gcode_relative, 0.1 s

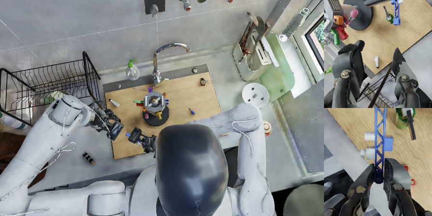R 248 152 99, 14 53 -84, 90 -42 -11, 12. L 302 269 296, 8 -47 -88, -76 54 -35, 36. Camera 50 48 1243, 32 1 -95, 1 -100 -1

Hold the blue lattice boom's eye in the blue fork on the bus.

T1 G91 G1 X2.6 Y3.3 Z9.4 A4.7 B0.9 C-3.1 S0.0
T2 G91 G1 X0.0 Y0.0 Z0.0 A0.0 B0.0 C0.0 S35.9
